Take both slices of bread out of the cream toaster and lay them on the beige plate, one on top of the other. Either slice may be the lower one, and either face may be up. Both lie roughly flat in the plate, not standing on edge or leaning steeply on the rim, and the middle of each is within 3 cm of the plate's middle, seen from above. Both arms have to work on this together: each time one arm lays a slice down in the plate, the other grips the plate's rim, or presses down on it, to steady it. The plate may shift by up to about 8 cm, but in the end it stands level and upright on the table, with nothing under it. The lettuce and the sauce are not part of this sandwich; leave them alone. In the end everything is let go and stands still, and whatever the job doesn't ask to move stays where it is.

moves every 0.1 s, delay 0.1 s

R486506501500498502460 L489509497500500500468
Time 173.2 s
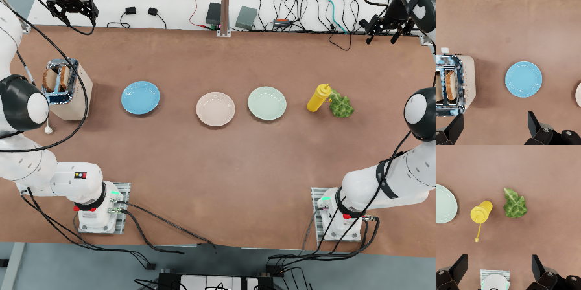C568 R652689425500598482600500501089e639628320 L377685440497600495600503504089e375627325

R473512501499497504460 L477519495501500500468
R449523502499494508460 L463531491501500499468
R430531504499491511460 L452539487502501499485
R417537505499490513471 L447541482
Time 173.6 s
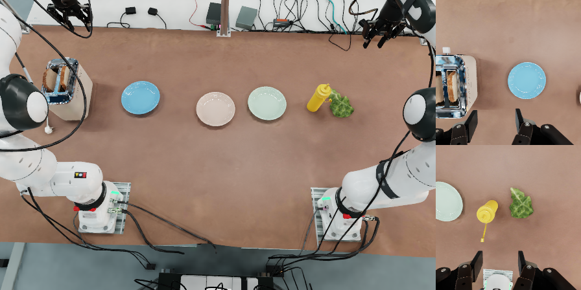C568 R642694425496598481600505505049e637628321 L370692441497600495600503505056e373627324

R411540504499489514476 L447540479503501499500
R410540504498488515492 L450538477503502499500
R411540504498488515500 L452536476503502499500
R413541504498488516500 L453536477503502499500
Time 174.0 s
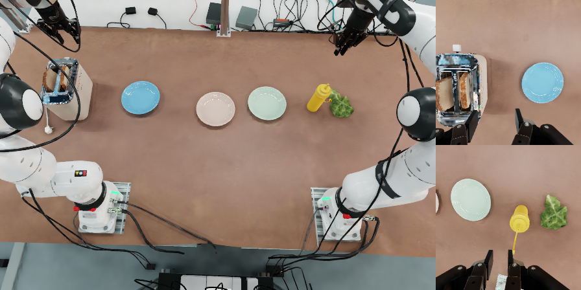C568 R615706427485596478597519516025e634630325 L353706438498600496600502505056e371627323

R414542505499488516500 L453536478503502499500
R415545505499488516500 L453537479503502499500
R416547505499488516500 L453537480503502498500
R417550505498488516500 L458533482503502498500
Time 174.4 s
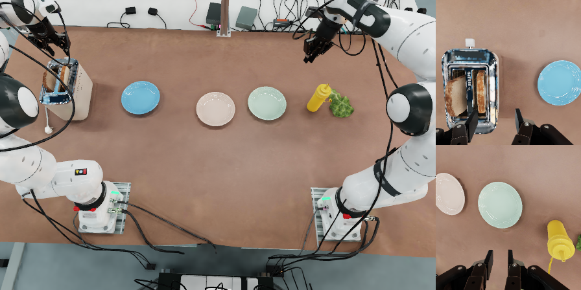C568 R589720429474593474591533527025e630633332 L338718434498600497600502505056e369627322

R418552505498489515500 L463530485503501498500
R421556506498489515500 L478519492503501498500
R422557508499490514500 L490510497503501498500
R423559511499490514500 L499503501502502498500
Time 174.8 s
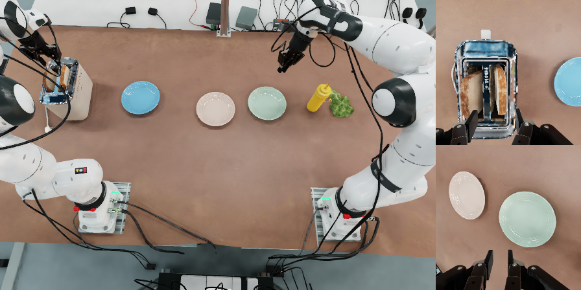C568 R567738429465588469582545536025e625640342 L327726430498600498600502505056e367627321

R424560512499490514500 L503500502502502498500
R425562513499490515500 L503499502502502498500
R426565513498491515500 L503499502
R429563513498491514500 L502499502
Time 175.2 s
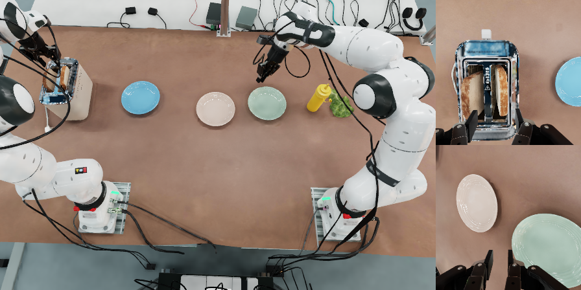C568 R546758430459584464572554543025e619653354 L328726430499600499600501504056e367627321

R431561514498492514500
R440550514499493513500
R448539514500495511500
R464520514500497509500
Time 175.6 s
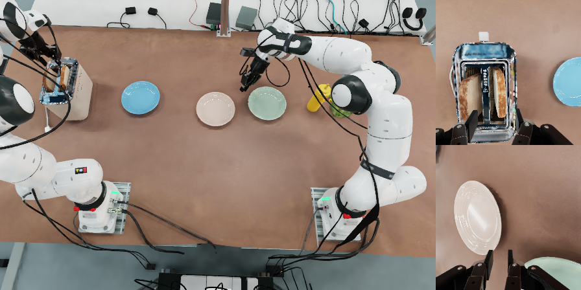C568 R531777431454579459563561547025e614668363 L328725431500600500600500503056e367627321

R476505513501499507500
R485494511501499505500
R490489508501500504500
R491489505500499504500
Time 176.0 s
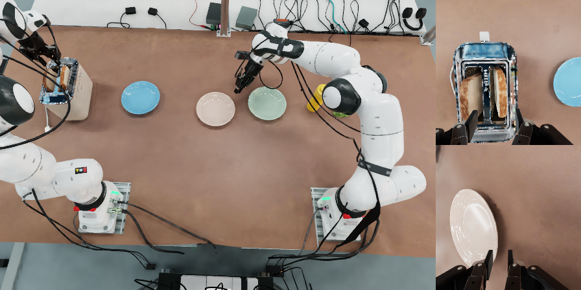C568 R527780433452578459561563548025e612676366 L328726430500600500600500503056e367627321

R492491502500499503500
R493494500
R495497499
R497500499
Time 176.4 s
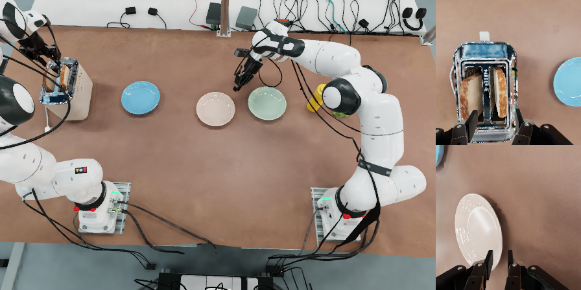C568 R525778434451577459560564549025e611676366 L328726430500600500600500503056e367627321

hold
R500502500
hold
hold
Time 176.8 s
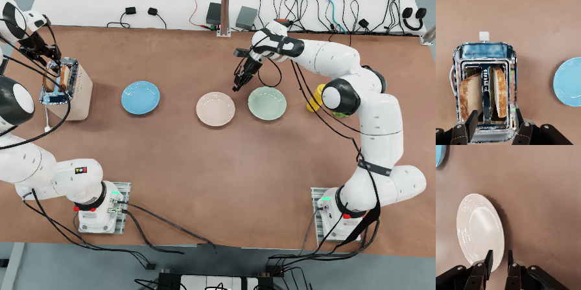C568 R525778434451577459559564549025e611676366 L328726430500600500600500503056e367627321

hold
hold
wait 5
R494510493 L499513501
R487521486 L498525502500499500500
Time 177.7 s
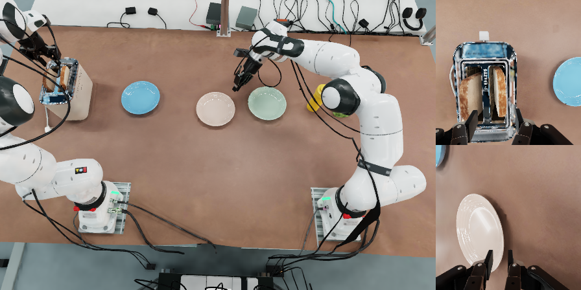C568 R524778434451577459559564549025e611677366 L328726430500600500600500503056e367627321

R482530481 L497538502
R479537480 L497547502
R481534483 L497548504
R485528487 L497545505
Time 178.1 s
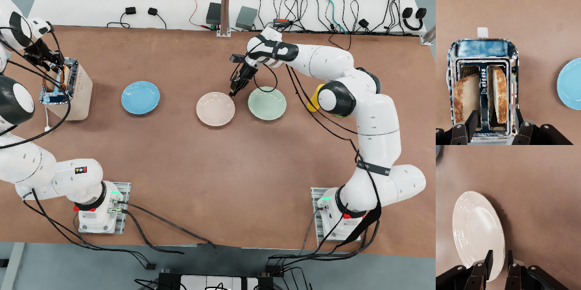C568 R519787428451576457559565548025e608680367 L328736429500600501600500504056e367627323

R492516493 L497536506
R497507498 L497529506
L497518506
L498511506
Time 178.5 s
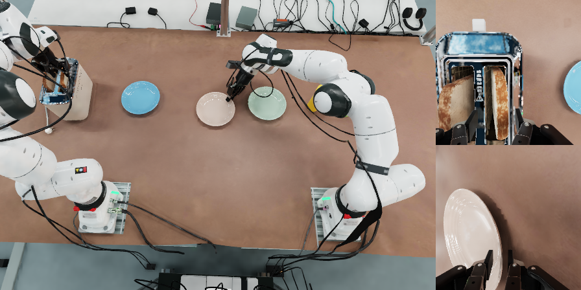C568 R517791427452576457559565548025e606682367 L328744429500600500600500504056e366628326

L498507506
L498505506
L498505506
R501499497 L498505506
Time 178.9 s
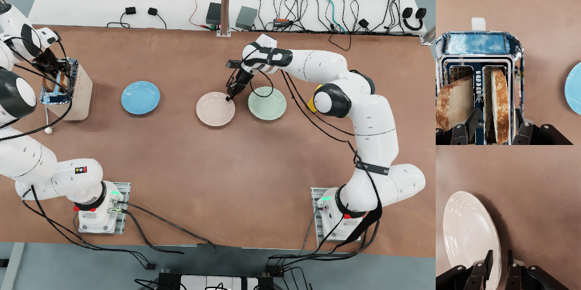C568 R516791428451577459559564549025e606682367 L328745429500600500600500504056e366628327

R502499496 L498505506
R502498497 L498504505
R503497498 L498502505
R502497499 L498500505
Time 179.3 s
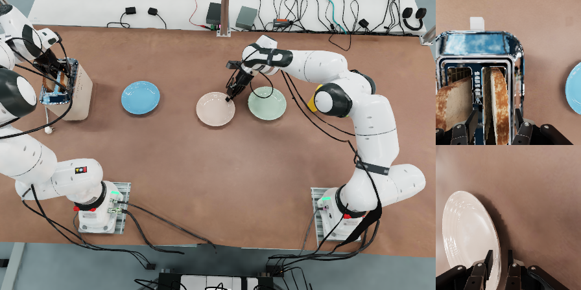C568 R516791427451577459559564549025e607681367 L328746430500600500600500504056e366629328

R501498500 L498499503
L499498501
hold
L501499498
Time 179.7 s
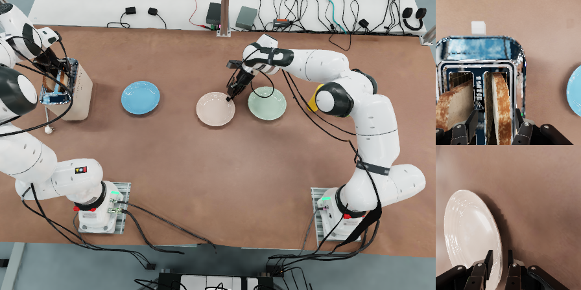C568 R517790427451577459559564549025e607680366 L327746431500600500600500504056e365629329

L501499497
L501499497
L501499497
L501499498
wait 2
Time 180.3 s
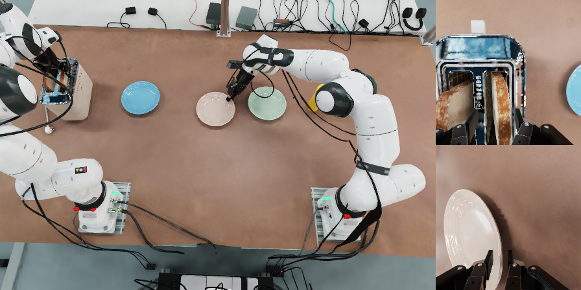C568 R517790427451577459559564549025e607680366 L327746431500600500600500504056e365629329

hold
R499501501500500500476 L500499499500499500460
R499501501500500500476 L500499499500499500460
R499501501500500500477 L500499499500499500460
R499501501500500500494 L500499499500499500461
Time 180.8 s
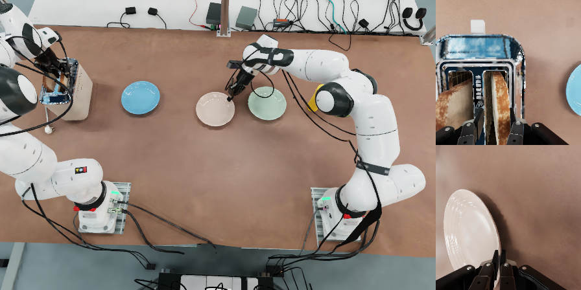C568 R517790427451577459559564549006e607680366 L327746431500600500600500504023e365629329

R499501501500500500494 L500499499500499501477
R499501501500500500494 L500499499500500501484
L500499499500500501485
L500499499500500501486
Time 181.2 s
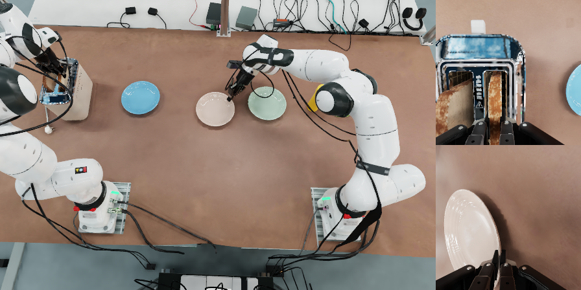C568 R517790427451577459559564549006e607680366 L327746431500600500600500504015e365629328

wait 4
L500485499
L500471499
L500450499
L499434500
L499424500
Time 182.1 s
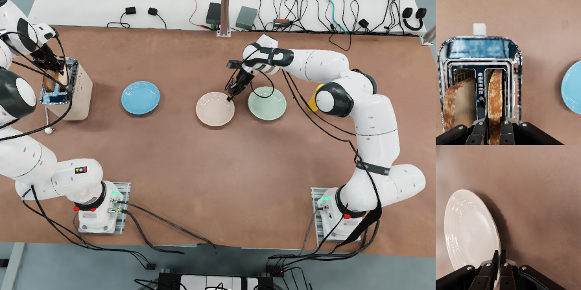C568 R517790427450577459559564549006e607680366 L328736431501600500600499504015e366628324

L498422501
L504425502
L510429503
L535454506497503496490
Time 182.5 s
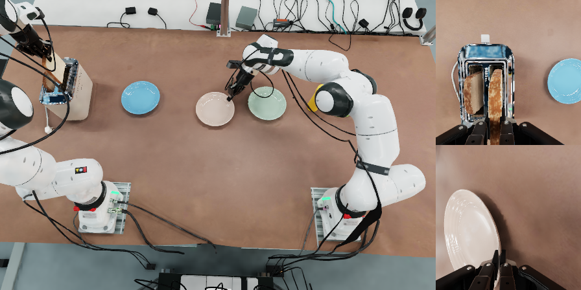C568 R517790427450576459559564549006e607681367 L329711430502600501600498504015e368626318

L557476508495507489490
L577504511495509485490
L587523513495510482490
L589534514495511481490
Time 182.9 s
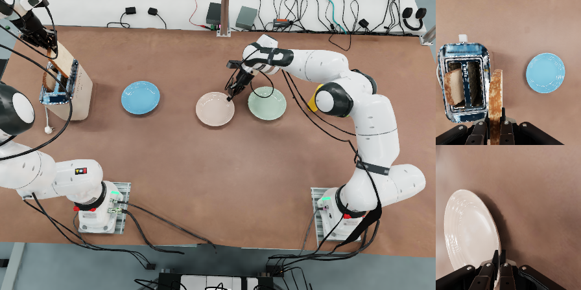C568 R517790427450576459559564549006e607681367 L349705429513599496599487498015e370626317

L589540513495511481490
L588542512495512480490
L588541512495512480490
L588540512495511480490
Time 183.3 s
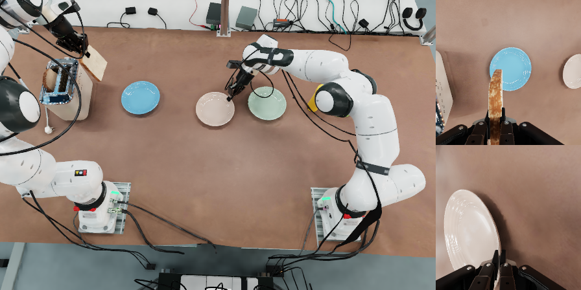C568 R517790427450576459559565549006e607681367 L377714430530595488594469489014e371627322

L588539512496511481490
L589539512496511481490
L589539513497511480490
L589539515497510480490
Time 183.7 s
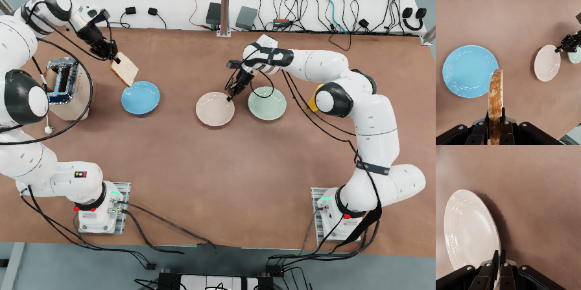C568 R516790427450576459559565549006e607681367 L405723430545586478585451482014e374629331

L588539517497510480490
L588538519497510480490
L589538521497510480490
L590539521497509481490
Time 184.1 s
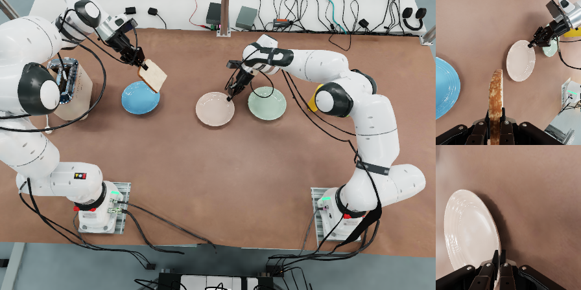C568 R516790427450576459559564549006e607681367 L431732429557576468573435477014e377635341

L590541521497509481490
L589545516497509480490
L588549513497509479490
L583555505497507481490
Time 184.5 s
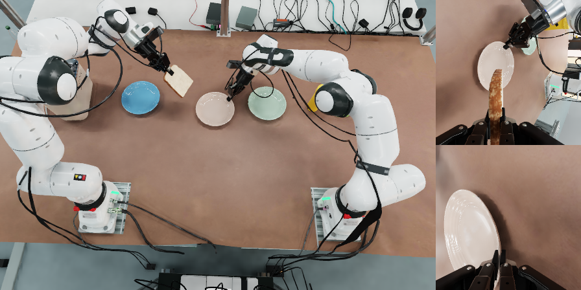C568 R516790427450576459559564549006e607681367 L458742428565563458558423474014e382644355

L580561499498506484490
L571564492498504487490
L564563487499503488490
L554558486499502490490
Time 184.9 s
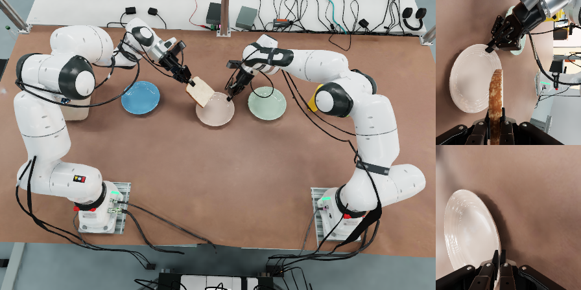C568 R516790427450576459559564549006e607681367 L479759422569553451546415473014e388656365

L546554487500501491490
L537547492500499493490
L531542495500498494490
L524534499501498495490
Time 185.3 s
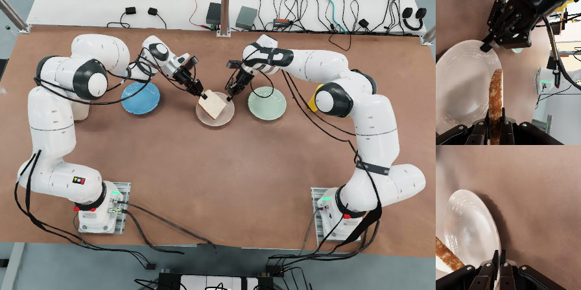C568 R516790427450576459559564549006e607681366 L490772415570549448541413474014e393664370

L519528502501498496490
L514520505501498497490
L511514507501497497490
L508511508501497497490
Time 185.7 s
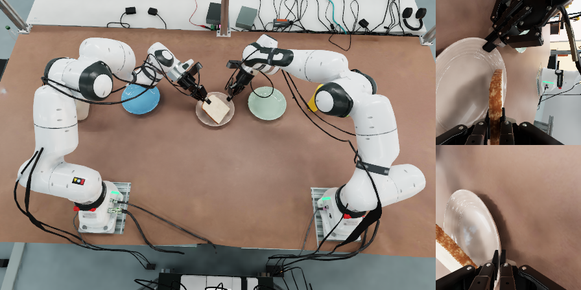C568 R516790427450577459559564549006e607681366 L493776413570548447540412474014e394667371

L507510508501497497490
L507510507501497497490
L507511507501497497490
L506510505501498498490
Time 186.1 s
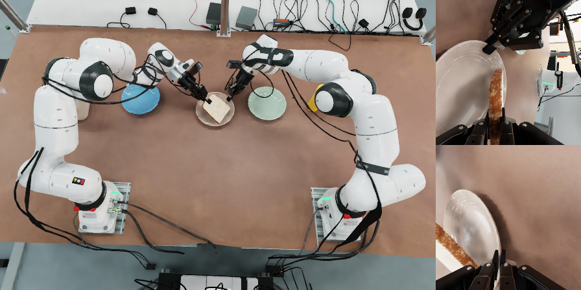C568 R516790427450577459559564549006e607681366 L494777414571548449540412474014e395668372

L504508504
L503504502
L502501502
hold
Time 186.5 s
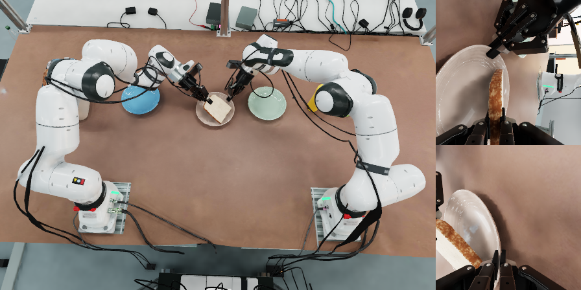C568 R516790427450577459559564549006e607681366 L495779415573547450539412474014e395670373

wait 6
L499499499
L499499499
L499499499500500500536
L499499499500500500536
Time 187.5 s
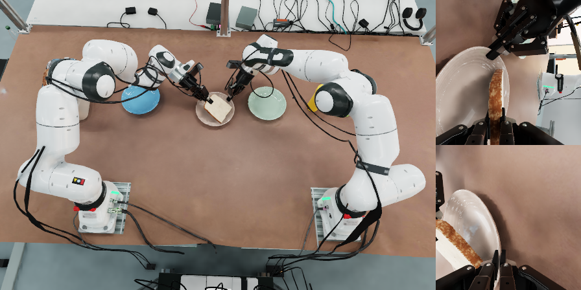C568 R516791427451577459559564549006e607681366 L495779416573547450539412474014e395671373

L499499499500500500536
L499499499500500500525
L498499499500500500512
L498499499
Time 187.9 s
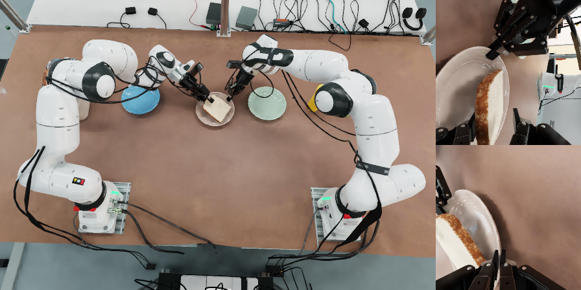C568 R516791427451577459559564549006e607681366 L495779416573547450539412473050e395670373

L498499499
L498499499
L498499499
L498499499
L498499499
L498499499
L498504499505500508500
L498509499509500515500
L497513498513501522500
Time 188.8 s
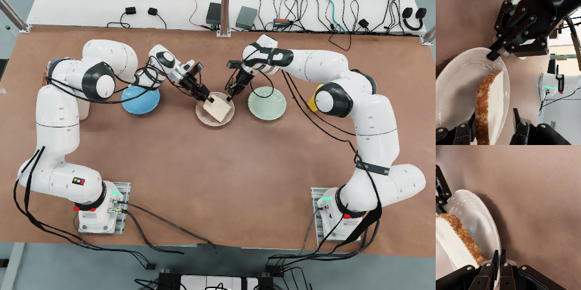C568 R516791427451577459559564549006e607681366 L495780417572550453541414471050e397669371

L497514495515502528500
L491512497515502529500
L485510502515501527500
L475502507512500523500
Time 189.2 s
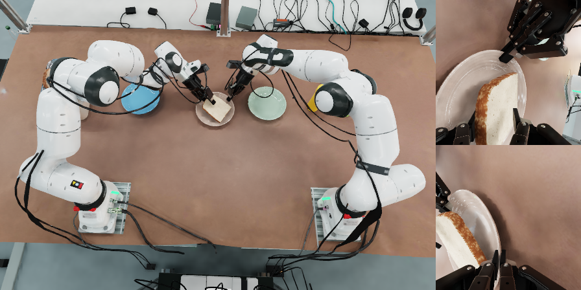C568 R516791427451577459559564549006e607681366 L496783417557573462559431458050e402662365

L468494512509498519500
L461475517505496516500
L457459520503494514500
L448445521502491514500
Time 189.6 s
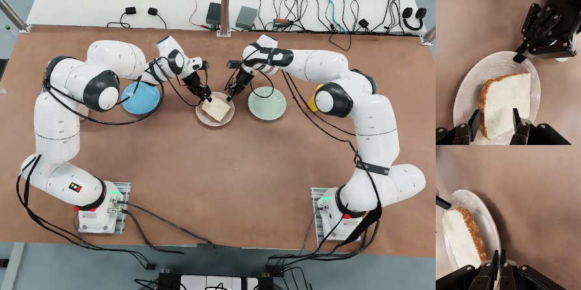C568 R516791427451577459559564549006e607681366 L489780422549582470568443455050e404656359

L440436518502490515500
L426441510501490515500
L417448502501490515500
L408461495500490514500
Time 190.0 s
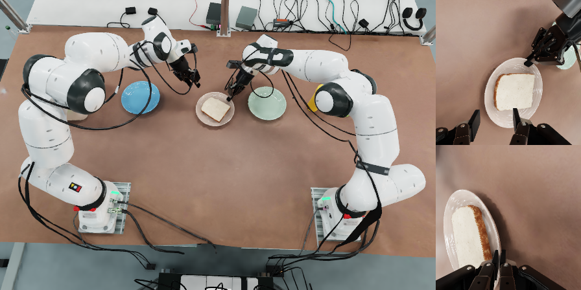C568 R516791427451577459559564549006e607681366 L470759431542588479579453461050e396644350

L403470490500490513500
L401475488500490513500
L402476487500491513500
L403475487500491513500
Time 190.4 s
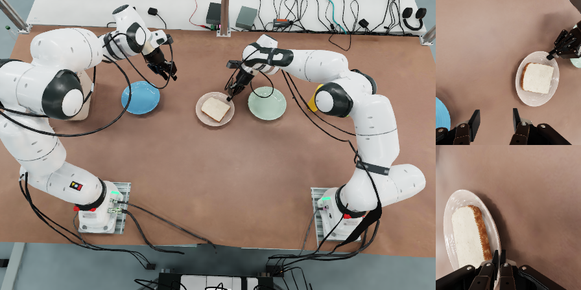C568 R516791427451577459559564549006e607681366 L442750431535592484587462469050e387635339

L405474488501490513500
L405473490501490513500
L406472490501490513500
L406471491501490513500
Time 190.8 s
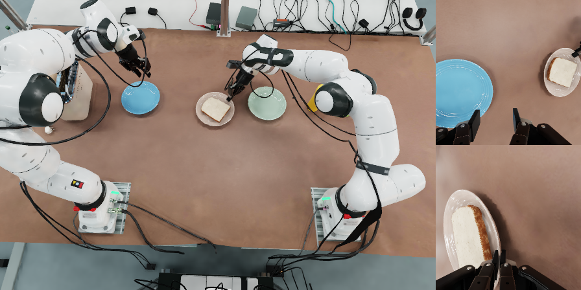C568 R516791427451577459559564549006e607681366 L413743430528595490593470477050e379629329

L405471492501490513500
L405471493501490513500
L405471493500490513500
L405472494500490513500
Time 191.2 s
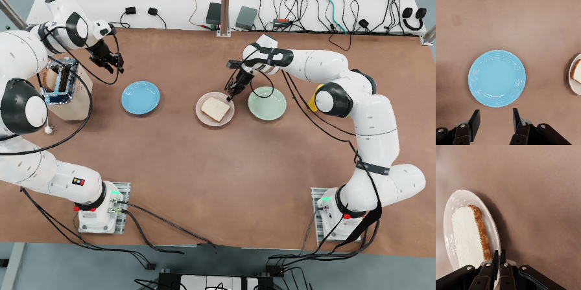C568 R516791427451577459559564549006e607681366 L385735430520598494597479485050e374627321

L404472495500489513500
L403475496501489513500
L402476497500489514500
L401480499500491513500
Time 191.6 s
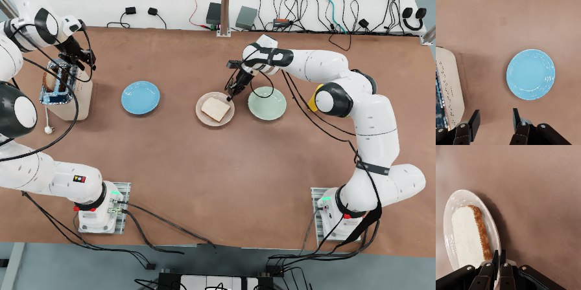C568 R516791427451577459559564549006e607681366 L358729428512599499599488495050e370626316

L400483500499493511500
L402489501499495510500
L403494503498497509500
L416500505497498509500
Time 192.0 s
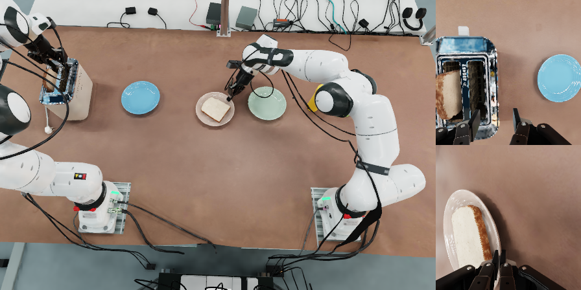C568 R516791427451577459559564549006e607681366 L331725426507600503600493503050e367626316

L429503509496499508500
L452504511496500508500
L469502513496501507500
L480500513496501506500
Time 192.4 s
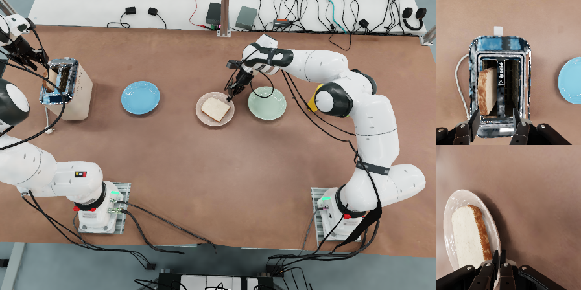C568 R516791427451577459559564549006e607681366 L317726426505600503600495505050e365627320

L484498512497501506500
L485498510497501506500
L486498509497501505500
L487498509497501505500
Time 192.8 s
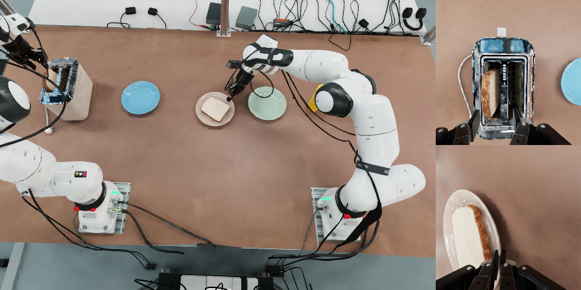C568 R516791427451577459559564549006e607681366 L316726427503600502600497505050e365627322

L491498507498500503500
L495498504
L498498501
L499498498
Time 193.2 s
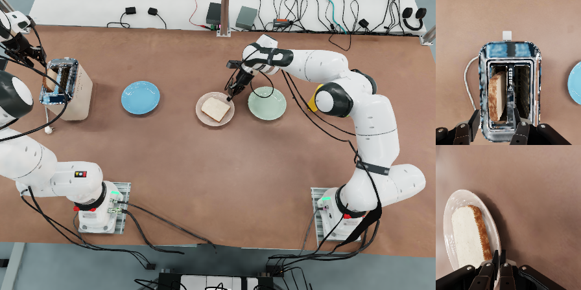C568 R516791427451577459559564549006e607681366 L313726430500600500600500503050e365628325

L500498497
L501498497
L502499497
L502499498
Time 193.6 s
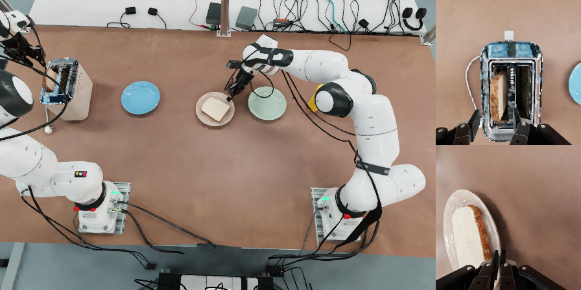C568 R516791427451577459559564549006e607681366 L313726429500600500600500504050e365628325

L503499498
L502499498
L502499498
L502499498
L502511497500500500506
L501523495500500500506
L501537495500500500506
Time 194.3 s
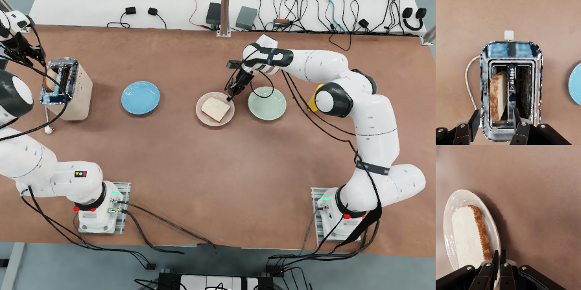C568 R516791427451577459559564549006e607681366 L313727429500600499600500505056e365628325

L499547497
L498549500
L498547503
L498539505
